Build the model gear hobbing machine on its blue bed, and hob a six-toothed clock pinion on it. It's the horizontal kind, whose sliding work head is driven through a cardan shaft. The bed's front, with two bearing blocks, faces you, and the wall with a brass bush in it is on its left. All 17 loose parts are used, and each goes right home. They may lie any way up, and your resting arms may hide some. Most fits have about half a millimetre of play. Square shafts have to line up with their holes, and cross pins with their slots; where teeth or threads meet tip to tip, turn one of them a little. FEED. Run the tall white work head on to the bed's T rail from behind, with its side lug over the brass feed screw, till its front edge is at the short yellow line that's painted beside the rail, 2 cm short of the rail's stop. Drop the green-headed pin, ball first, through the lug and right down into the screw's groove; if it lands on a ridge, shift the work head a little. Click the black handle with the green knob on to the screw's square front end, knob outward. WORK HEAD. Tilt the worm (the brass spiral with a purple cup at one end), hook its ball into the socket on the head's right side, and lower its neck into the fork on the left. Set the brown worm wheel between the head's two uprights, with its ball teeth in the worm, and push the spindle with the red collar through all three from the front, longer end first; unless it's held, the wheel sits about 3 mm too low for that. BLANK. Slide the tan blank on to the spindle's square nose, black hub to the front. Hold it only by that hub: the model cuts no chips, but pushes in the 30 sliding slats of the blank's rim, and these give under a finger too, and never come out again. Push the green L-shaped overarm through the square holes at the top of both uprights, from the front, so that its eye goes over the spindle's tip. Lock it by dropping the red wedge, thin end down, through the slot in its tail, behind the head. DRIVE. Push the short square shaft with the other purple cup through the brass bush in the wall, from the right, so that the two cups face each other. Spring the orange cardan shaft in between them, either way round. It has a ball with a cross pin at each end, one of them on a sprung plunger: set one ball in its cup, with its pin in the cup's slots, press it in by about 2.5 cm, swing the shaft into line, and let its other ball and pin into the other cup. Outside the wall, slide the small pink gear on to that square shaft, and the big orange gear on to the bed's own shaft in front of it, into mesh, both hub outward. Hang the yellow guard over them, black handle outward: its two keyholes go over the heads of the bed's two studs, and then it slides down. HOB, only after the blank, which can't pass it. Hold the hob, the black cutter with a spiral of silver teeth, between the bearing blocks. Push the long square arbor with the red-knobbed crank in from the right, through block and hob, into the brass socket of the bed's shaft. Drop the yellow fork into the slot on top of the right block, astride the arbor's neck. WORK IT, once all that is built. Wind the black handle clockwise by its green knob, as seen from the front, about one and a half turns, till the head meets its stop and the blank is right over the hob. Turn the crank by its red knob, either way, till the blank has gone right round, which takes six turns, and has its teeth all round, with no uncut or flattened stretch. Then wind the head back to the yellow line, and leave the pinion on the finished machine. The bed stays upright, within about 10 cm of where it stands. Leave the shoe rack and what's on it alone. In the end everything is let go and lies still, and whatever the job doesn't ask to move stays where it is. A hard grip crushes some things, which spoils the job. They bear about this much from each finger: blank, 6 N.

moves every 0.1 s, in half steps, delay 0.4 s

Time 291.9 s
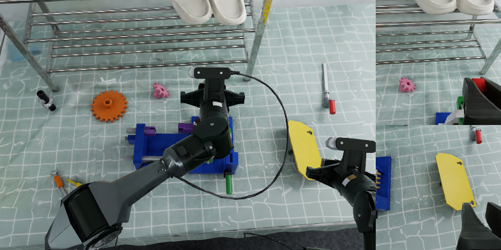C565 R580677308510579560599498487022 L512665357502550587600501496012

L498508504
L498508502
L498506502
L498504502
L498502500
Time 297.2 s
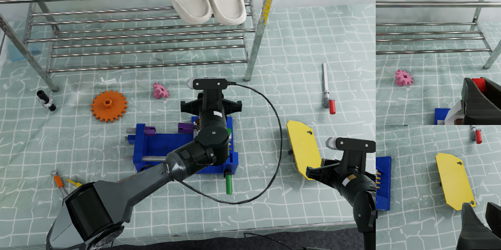C565 R580677308510579560599498487022 L512676357502550586600500498012

L502502502502504500490
L504502502
L504498502
L504492502504504498490
L502498502502504500490
L500502500500502502490
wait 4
L500500498500502500518
L502498496500500500518
L502498496500500500513
hold
hold
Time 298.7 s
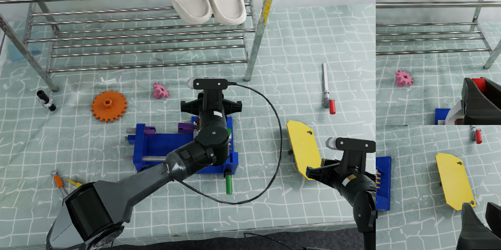C565 R580677308510579560599498487022 L512676357502550586600500498013

hold
L487484475498498500500
L474472453496496500500
L469466440496494500500
L449474447492490500500
L430484460488488501500
L414492469486486503500
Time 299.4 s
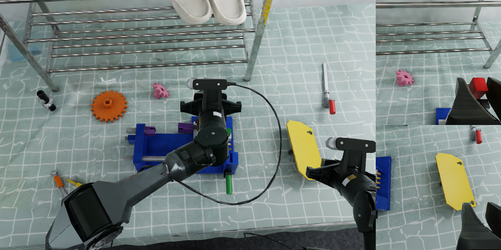C565 R580677308510579560599498487022 L511675356502551586600501498028

L410498469486486503500
L408500469484484503500
L412502467484484503500
L414506465484486501500
L412510463484486501500
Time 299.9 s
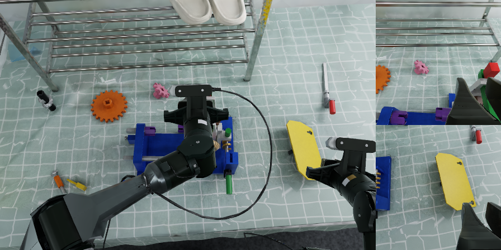C565 R580677308510579560599498487022 L500669347497555583600501503028

L414512465484486501500
L414520465484488501500
L416526467484490501500
L423526472486490499500
L427530474486490499500
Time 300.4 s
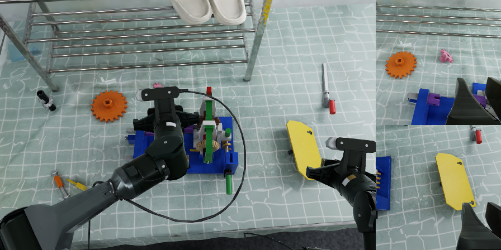C565 R580677308510579560599498487022 L483668341489563577599502512028

L427534476486490499500
L427536476486492499500
L429540476488492497500
L431542476488492497500
L433544476488492495500
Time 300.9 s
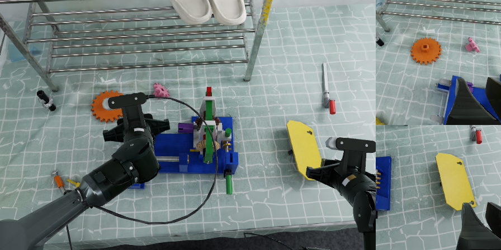C565 R580677308510579560599498487022 L465672335482570569598505521028

L433548476490490495500
L433550476490490495500
L437550477490490495500
L439550475490490493500
L439552473492490492500
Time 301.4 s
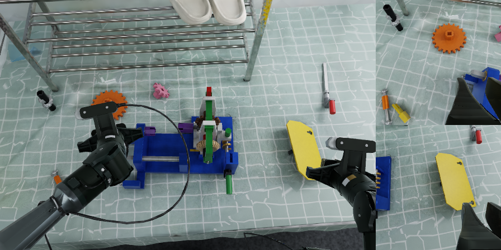C565 R580677308510579560599498487022 L449680330477575562596507527028

L439552473492490492500
L442552469494488492500
L444552467494488492500
L446552465494486492500
L448552461497486490500
